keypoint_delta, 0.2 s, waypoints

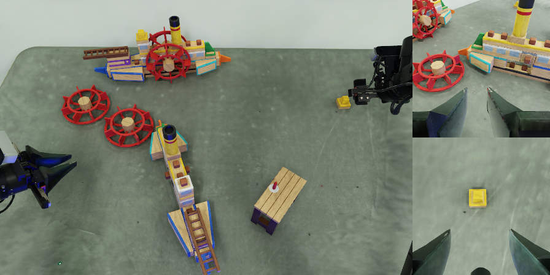R 410 594 557, -3 84 55, 100 0 6, 57. L -278 560 341, 71 40 59, 64 0 -77, 19. Camera 708, 0 81 58, 100 0 0

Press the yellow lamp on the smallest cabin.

R499509506494497501502498503 L500500500497500504503500497
